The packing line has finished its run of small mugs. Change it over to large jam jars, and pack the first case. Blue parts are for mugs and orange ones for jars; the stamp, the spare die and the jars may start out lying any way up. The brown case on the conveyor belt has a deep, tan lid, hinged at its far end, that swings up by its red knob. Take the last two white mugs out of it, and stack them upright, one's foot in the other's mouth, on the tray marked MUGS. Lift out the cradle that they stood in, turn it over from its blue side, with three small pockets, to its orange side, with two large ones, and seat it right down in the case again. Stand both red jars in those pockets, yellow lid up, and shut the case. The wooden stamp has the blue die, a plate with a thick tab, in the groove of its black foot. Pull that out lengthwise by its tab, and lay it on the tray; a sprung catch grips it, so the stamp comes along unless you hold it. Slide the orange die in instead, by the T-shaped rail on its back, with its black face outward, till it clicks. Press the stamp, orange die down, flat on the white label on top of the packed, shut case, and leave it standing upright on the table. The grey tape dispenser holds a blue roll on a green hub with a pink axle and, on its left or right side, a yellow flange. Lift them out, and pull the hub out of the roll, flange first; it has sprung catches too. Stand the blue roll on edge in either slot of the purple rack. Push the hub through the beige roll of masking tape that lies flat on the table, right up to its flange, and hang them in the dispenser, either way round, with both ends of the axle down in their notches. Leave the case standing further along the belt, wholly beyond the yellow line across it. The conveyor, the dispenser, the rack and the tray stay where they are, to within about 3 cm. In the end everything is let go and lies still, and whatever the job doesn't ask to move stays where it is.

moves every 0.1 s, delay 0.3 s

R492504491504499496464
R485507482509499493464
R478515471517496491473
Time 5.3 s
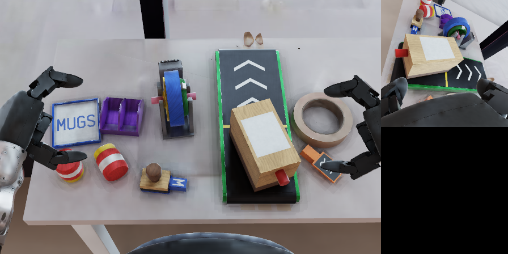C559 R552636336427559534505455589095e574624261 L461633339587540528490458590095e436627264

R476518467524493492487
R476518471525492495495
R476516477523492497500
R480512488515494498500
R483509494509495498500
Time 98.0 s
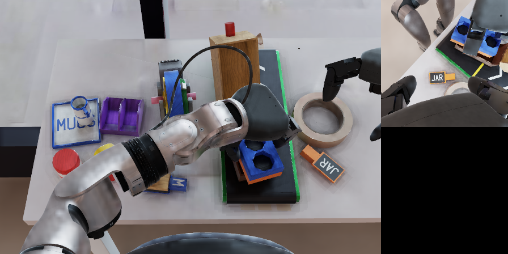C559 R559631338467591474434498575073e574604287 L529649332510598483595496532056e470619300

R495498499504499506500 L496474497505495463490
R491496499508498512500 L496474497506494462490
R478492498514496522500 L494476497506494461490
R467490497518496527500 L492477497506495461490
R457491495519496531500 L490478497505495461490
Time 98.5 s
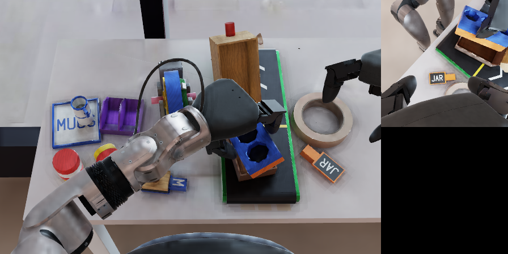C559 R559632338465590475434495575072e574605286 L526641332552585489580456541056e460626294

R453488496520497532500 L489481497504495461490
R452488496520499533500 L487482497503495461490
R453490496520501533500 L487484496503495461490
R457493496518503530500 L486485495501495463490
R461495496516504527500 L485486496500495464490
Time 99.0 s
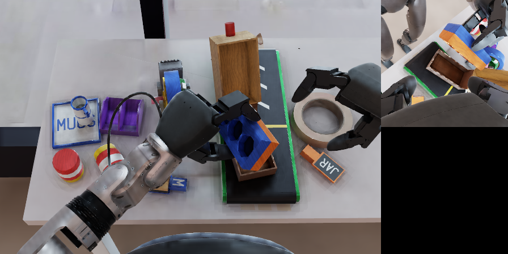C559 R544631336432573493443453567072e574615280 L520634331590544501539419544056e457633284

R470496497513505522500 L485488497499496469490
R474499497511504518500 L487490497498496474490
R482500498508504512500 L489492497498497481490
R486502498505503508500 L492492498498498486490
R492501499503501504500 L495494499498499492490
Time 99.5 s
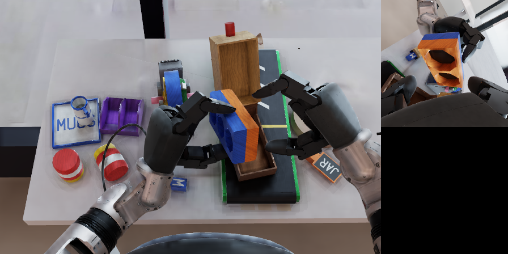C559 R527630335409538512474420554072e566627277 L514629330599496510492411544056e460636280

R495500499 L498497499498500495490
R498500499 L500498498499501497490
R497498499 L501498498
R497498499 L501498498
R497498499 L501498498
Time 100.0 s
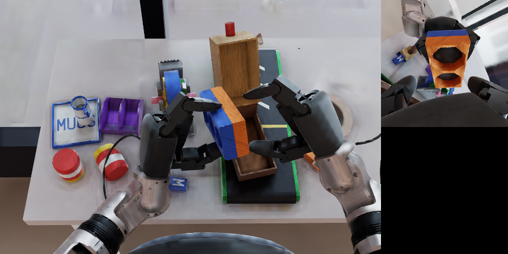C559 R523631335406529518483415550072e562630276 L511628330598483513479414546055e461637279

R497498499 L501498498
R497498499 L501498498
R497498499 L501498498
R497498499 L501498498
R497498499 L502498498
R497498499 L502500498
R497498499
R498498500
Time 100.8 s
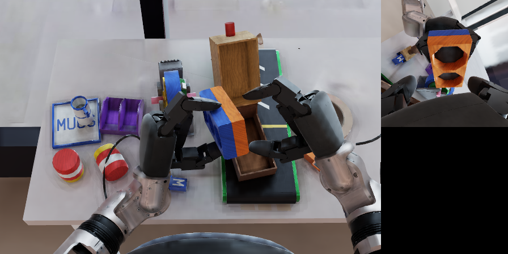C559 R523631335406529518483415549072e562630276 L511627330597482513478414546055e461637279

hold
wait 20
R492501501501501498500
R485503503502501497500
R480505503502501496500
R481507503501500497500
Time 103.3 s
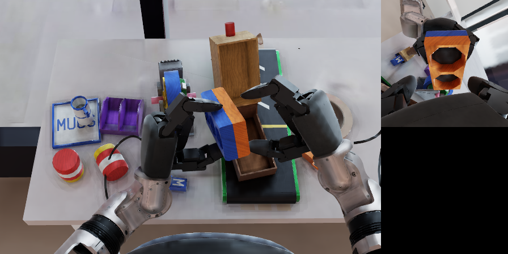C559 R522630335406528518483414549072e561630277 L511627330597481513477414547055e462637279

R485506501
R489505500
R495504499
R497503499
R498502499
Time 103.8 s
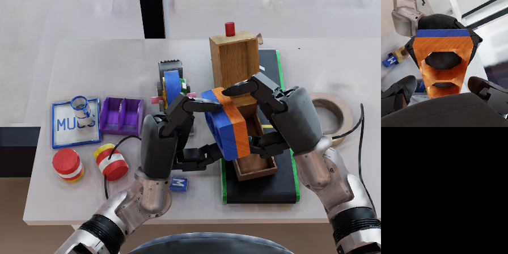C559 R516631336407530519482414547072e558632278 L511627330597481513477414547055e462637279

R498502499
R498502498
R498502498
R498501498
R498502498
R498501498
R498502498
R498502498
R498502498
R498502498
R498502498500499499460
R498502498500499499460
R498502498500499499460
R498502498500499499460
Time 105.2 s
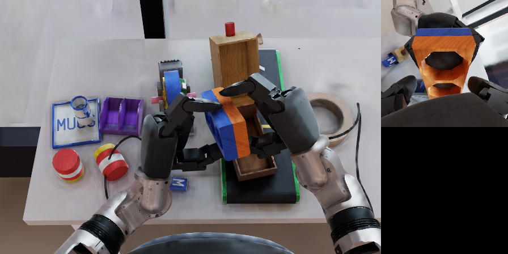C559 R515631337407530520482414548067e558632278 L511627330597481513477414547055e462637279

R498502498500499499460
R498502498500499499460
R498502498
R498502498
R498502498
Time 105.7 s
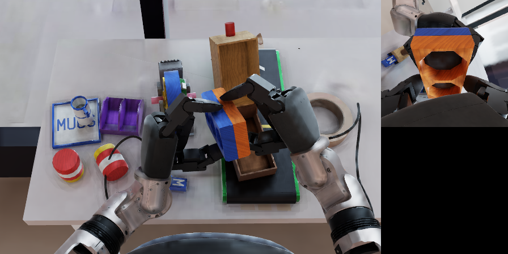C559 R515631337407530520482414548055e558632278 L511627330597481512478414547055e462637279

R498501498
R499501498
R499501498
R499501498
R499501498
R499501498
R499501498
R499501499
R499501499
R499501499
R499501499 L500499500500500500526
R499501499 L500499500500499500526
R499501499 L500499500500500500523
L500501500500500500515
L500502500500500501510
L500503500500500501508
L500503499499500501506
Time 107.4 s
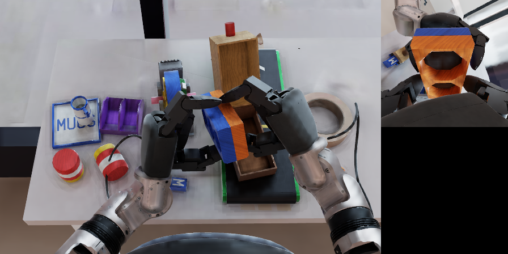C559 R514632336407531519481414548055e557632278 L511626330597480513476414546068e462637279

L500503499499501502506
L500503499499501502505
L500503499499501501505
L500503499499500501505
L500503499500500501505
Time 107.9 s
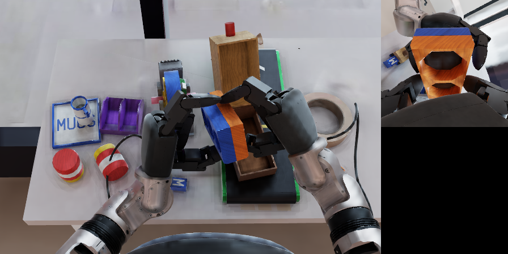C559 R514632336407531519481414548055e557632278 L511626330597480513476414546072e462637279

L500503499500500501505
R502501499506499494490 L488507497499500502505
R503502497511499487490 L477509495499501502505
R504507495517497478490 L461511492496500506505
R505508495521496473490 L451510491492499508505
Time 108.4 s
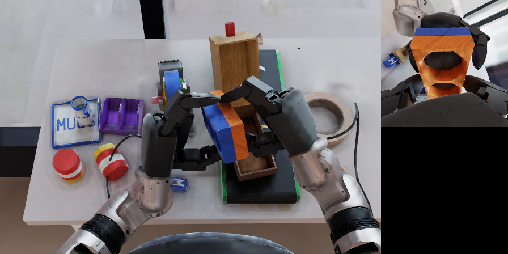C559 R514632336407531519481414547055e558631278 L511626330597479514475415546072e461637278

R507513495523496470490 L447508492488497514500
R506514495524495469490 L451503493486496516500
R508516496523495468490 L460500498486494516500
R508516498523494467490 L471498501487493513500
R509517501522494467490 L482499505491493509500
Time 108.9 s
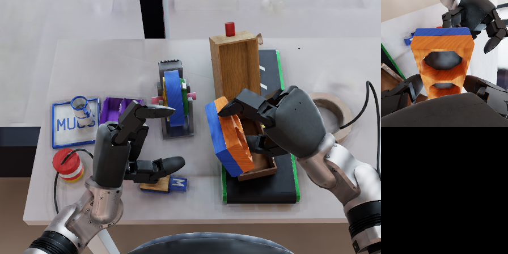C559 R517636334421556527449417524055e562628278 L493631327598495517487417554072e448635271

R510518504521493467490 L487500506493493507500
R511518509518492468490 L492501504496495504500
R513517513516491469490 L494502502498497503500
R512515518511491475490 L496503500
R513516521506491479490 L496503500
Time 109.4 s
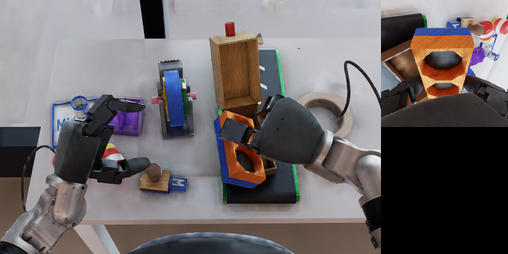C559 R521643334451577541414448495055e567624280 L484630329596513525494423564072e439629265

R511514518502494487490 L496503500
R508512514500498493490 L496503500
R506508507 L496504500
R504503505 L496504500
R503499504 L497503499
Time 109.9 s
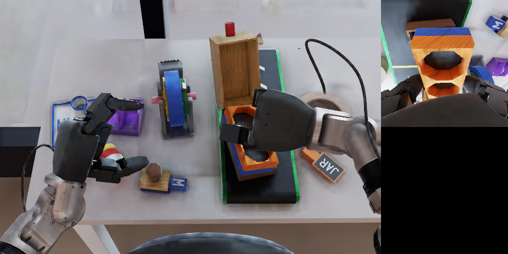C559 R525648341470584545405478477055e566618289 L483630329596514526494424564072e439629265

R502498504 L498502499
R502498504 L498502499
R502497504 L498502499
R502497504 L498502499
R502497504 L498503499
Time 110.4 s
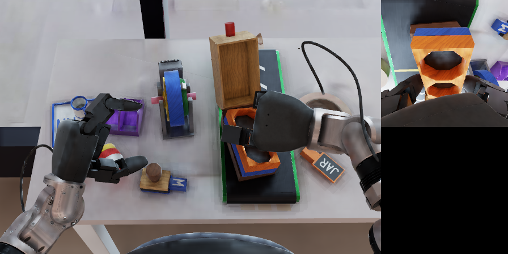C559 R526650342471585544405479477055e565617290 L483630329596514526494424564072e438629265

R502497504 L498503499
R502497504 L498503499
R502498504 L498502500
R502498503 L498502500
R502498503 L498502499
R501498502 L498502499
R501498502 L498502499
R501498502 L498503500
R501498502 L498503500
R501498502 L498503500
R501499502 L498502499
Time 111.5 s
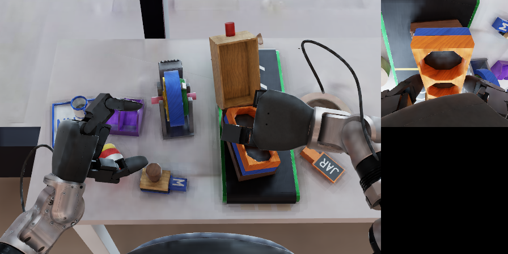C559 R526650342471585544405479477055e565617290 L483630329596514526494424564072e438629265

R501498502 L498502499
L498502499
L498502499
L498502499
L498502499
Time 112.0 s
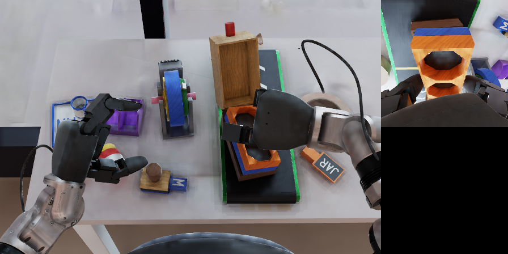C559 R526650343471585545405480478055e564617290 L483630329596514526493424565072e438629265

R499500505 L498502499
R498499510498500500490 L498502499
R499506508 L498502499
R500513503
R504514501
R506509502e500494504
R504508501501500495490e503493503
R501508500502500492490
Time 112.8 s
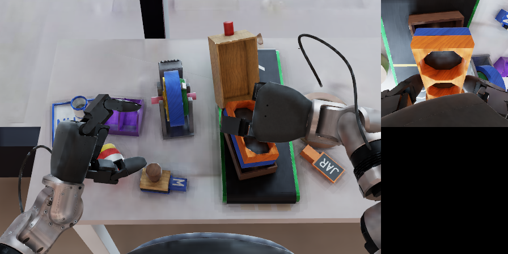C559 R526651345471585544405478478055e562615293 L482630329595515526494424565072e438629265

R497509498503500488490
R496509498503500486490
R497509497502500490490
R497511497501500494490
R498510497
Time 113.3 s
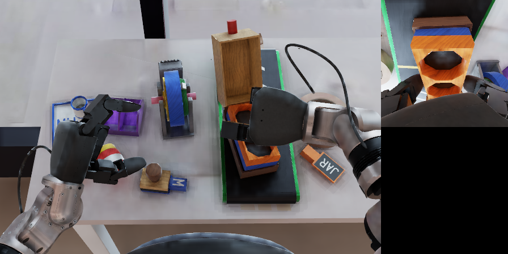C559 R527653346480586546403489477055e562614294 L482630329595515526494424565072e438629265

R499507497
R500505497
R499504498
R499503498
R499503498
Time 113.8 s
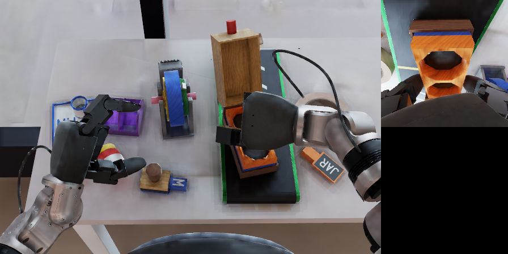C559 R526655346486587548403496478055e563615293 L482630329595515526494424565073e438629265

R500503498
R500503498
R499503498
R499503498
R499503498
R500503498
R499504498
R502503492
R505503486
R506502481
R505499482
R503498485
R502499488
R500499494
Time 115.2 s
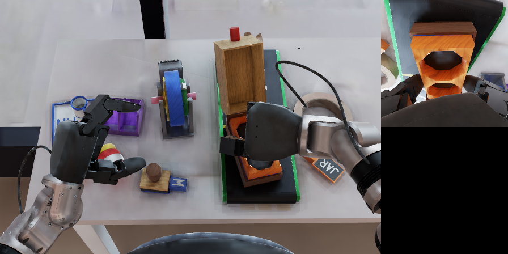C559 R528657341487587548403498477055e566616290 L482630329595515526494424565073e438629265

R500499498
hold
hold
R501500499500500501529 L495505503499502506487
R501500499500500501529 L491511505498505513487
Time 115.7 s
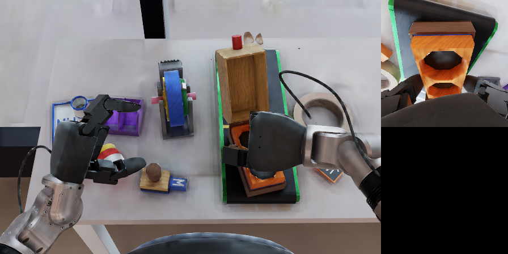C559 R528657338486587548403498477055e568616287 L482630329595515526494424565073e438629265

R501500500500500500524 L481519508495507523491
R501500500500501500516 L474525508493508529495
R501501500500501500511 L468527507491507533500
R501500500500500500508 L466526505490506533500
R501494497500500500506 L464523504489505534500
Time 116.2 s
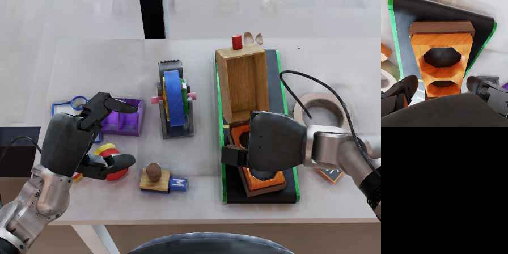C559 R528656338486587548403497476069e569616287 L478634331592534520513426567065e436625267

R501488494499500500505 L464520503489504534500
R500479490499502506505 L464518502488503533500
R498476487498503513505 L465517501488503532500
R498469486498504522505 L468515501488502529500
R498464486498505527505 L470514501489502528500
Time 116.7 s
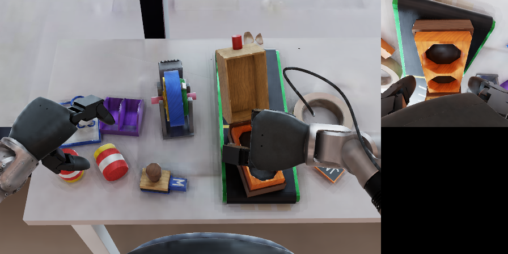C559 R529653337485586548403497477074e570615285 L465645333564577503553454571064e431616273

R499464489499505527505 L475513500490501523500
R499467491499504525500 L479512499492500520500
R501476494499503518500 L485511499495499513500
R501482496499503514500 L490510500498499507500
R501490498500502507500 L494505502
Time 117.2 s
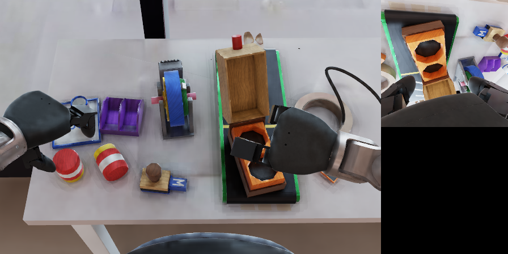C559 R528641331462579547408466483075e575615278 L454651333527596487569490571064e430611277

R501496499500501504500e503496498 L496501503
L498498503
R501502499 L499497504
R500502499 L499497503
R501502499 L499497503
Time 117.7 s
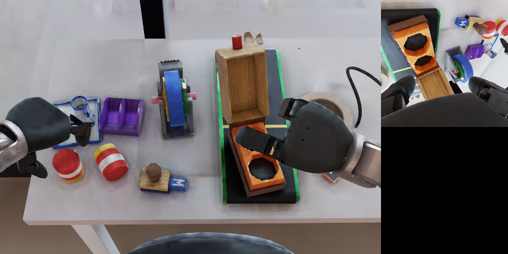C559 R528635330452572549413452485075e577614275 L451655332517597483570500571064e430611277

L499497503
L498498503
L498498503
R501502500 L498498503
L499498503
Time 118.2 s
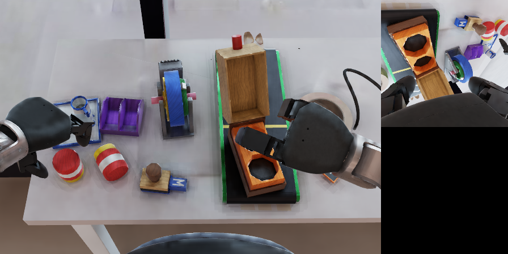C559 R528635329451572549414452485075e577614275 L451655332518597484570499571064e430611277

L499498503
L499498502
hold
hold
hold
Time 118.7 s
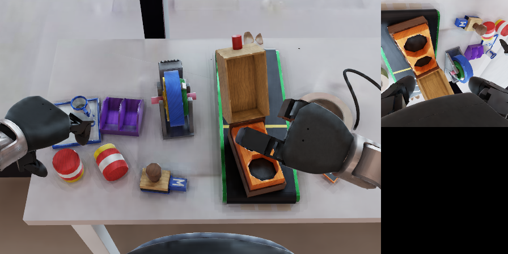C559 R528635329451572549414452485075e577614275 L451655332518597484570499572064e430611277

L501507500
L502515498501499500500
L502520497
L501520496
L501515497
L499511497
L499506497
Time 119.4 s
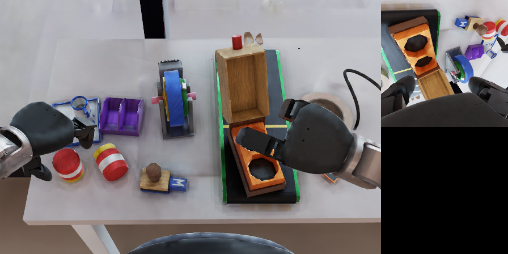C559 R528636329451573549414452486075e577614275 L452659332519597486569497572064e431613277

L500504497
L500503498
L500502498
L500502498
L500502498
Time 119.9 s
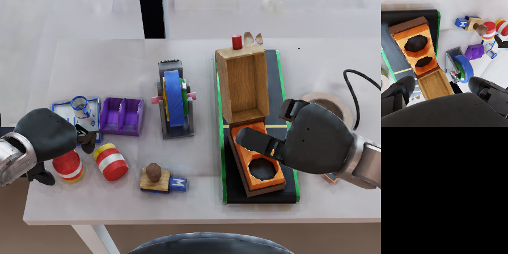C559 R528636329451573549414452486075e577614275 L452662332518597486569498572064e432615277

L500502499
L500502499
L500502498
L500501498
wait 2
L500502499
L499502499499500500460
L499501499499500500460
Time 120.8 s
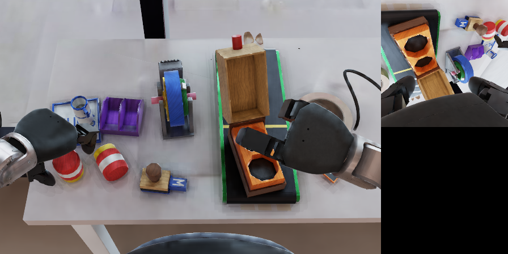C559 R528636329451573549414452486075e577614275 L452662331518597486569498572064e432615277

L500501499500500500460
L501501499500500500460
L501501499500500500460
L500501499500500500460
hold
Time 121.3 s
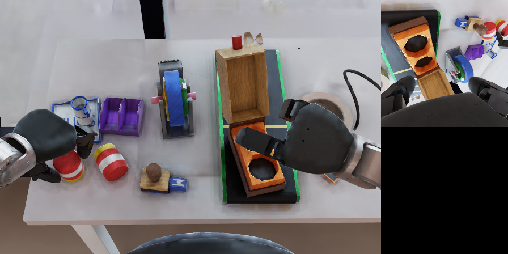C559 R528636329451573549414452486075e577614275 L452662331518597485569498572043e432615277

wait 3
R494494497500500506485 L501490499500500497490
R487488494500500513485 L501479499501499495490
R477482492500501525489 L510467502505498484490
R471479492500502532495 L519460505509497475490
R471482495499504535500 L529462506512496468490
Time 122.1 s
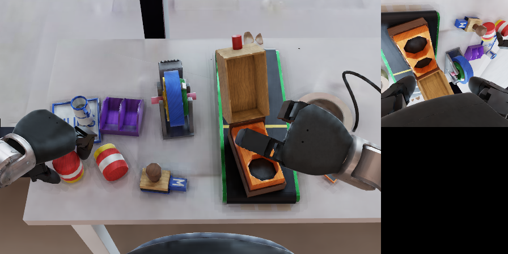C559 R527636329449572548415449486071e577615274 L451661331518597485569498572043e431614277

R474483499498506536500 L535464508513496465490
R479488503497507533500 L540469508513496462490
R484493506495508530500 L541472508512495461490
R488497506495507525500 L541475506511495461490
R490499506495506521500 L541476505510495462490
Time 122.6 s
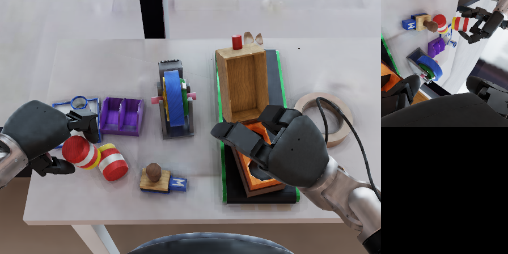C559 R515629326425541551447415491064e570626271 L460648331554584497558466574043e430615273

R493500504497504515500 L540477504509494462490
R494501503498502511500 L539477503508494462490
R496501501499501506500 L538478502507493462490
R496500500 L537478501506493462490
R497498498 L536480498505494463490
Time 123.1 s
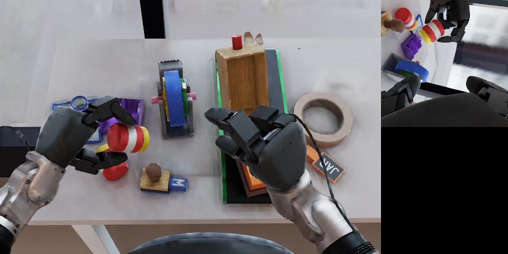C559 R510628330420518558478403499064e561633271 L478639333590541511522433571043e437626271

R496498498 L534481497504494465490
R496498498 L527485496503495470490
R496498498 L521487495502495475490
R497498498 L515491495502497481490
R496498497 L513493495502498485490
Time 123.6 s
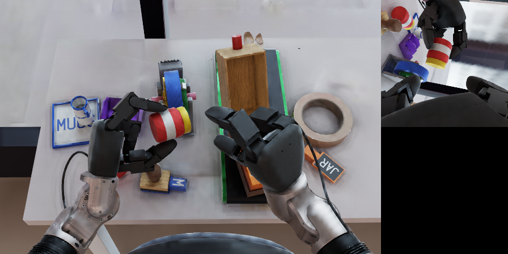C559 R510628330421516559480402500064e559634271 L493631333596487525473430566043e451637270

R497498498 L510496496501500492490
R497497498 L508497496501502496490
R496498497 L508498495501503499490
R497498498 L508498495501503499490
R497498498 L507497496501503499490
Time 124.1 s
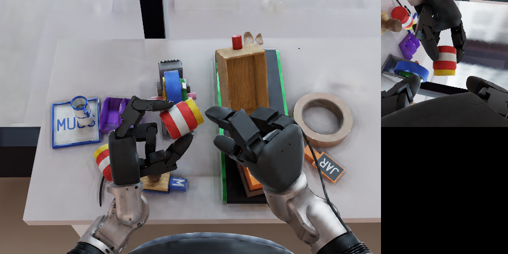C559 R510628330421516559481402500064e559634271 L496628333588465532452438562043e459640269

R496498498 L508497496501503499490
R497498498 L507497496501503499490
R497498498 L508497496501503499490
R497497498 L508497496501503499490
R497497498 L508497496501503499490
R497497498 L508497496501503499490
R496498498 L508497496501503499490
R496497498 L506498497
R497498498 L504499498
R497498498 L502499498
R497498498 L502499499
R497498498 L502499499
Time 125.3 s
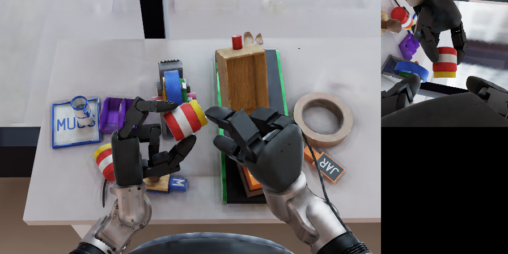C559 R510628330421516559481402500064e559634271 L497628332588464530453438563043e459640269

R497498498
R497498498
R497498498
R498498499
R498499499
R499499499
hold
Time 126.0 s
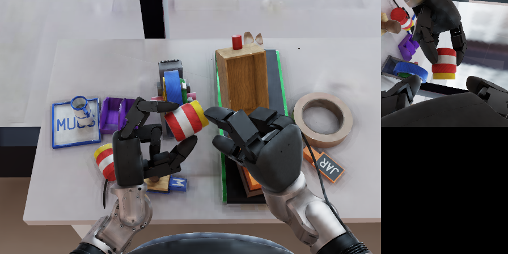C559 R509628330420515559481402500064e559634271 L498628332588464530454438563043e459640269

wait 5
R492501504499497501500
R485503509498496502500
R481506512497497501500
R482508511
R488507508
R492506505
R496504502
R497502501
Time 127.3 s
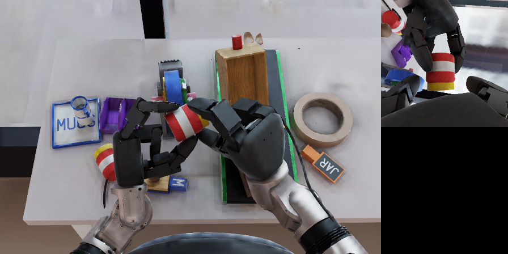C559 R503628334418514555484401501064e555634276 L498628332589464529454438563043e459640269

R498501501
R498501500
R499501500
hold
R499501500
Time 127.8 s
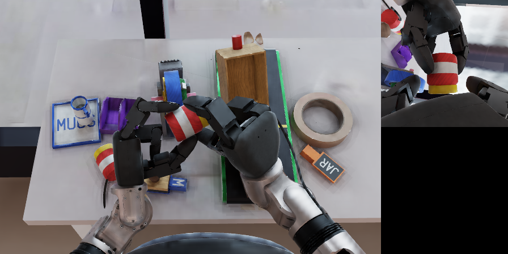C559 R502629335418514555484401502064e553634277 L498628332589464529454438563043e459640269

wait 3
R499501500
hold
hold
R499500500501500500460
R499500500501500500460
R499500500500500500460
R500500499500500500461
R500500499500500500461
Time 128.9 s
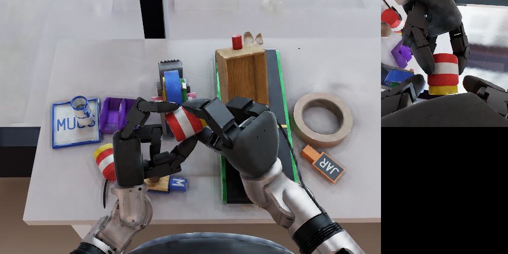C559 R502629335418515556483401501048e553634278 L498627332588464529454438563043e459640269

R499500499500500500461
hold
hold
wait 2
L499500500500500500526
L499500500500500500526
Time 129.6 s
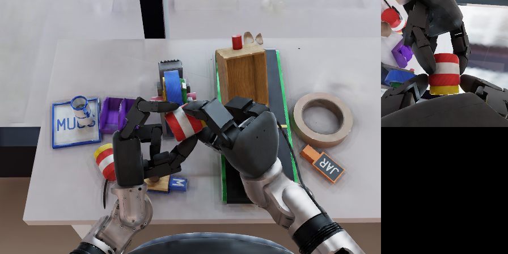C559 R502629335418515556483401501043e553634278 L498627332588464529453438563043e459640269

L500500500500500500523
L500500500500500500515
L499500500500500500511
L499500500500500500508
L499500500500500500507
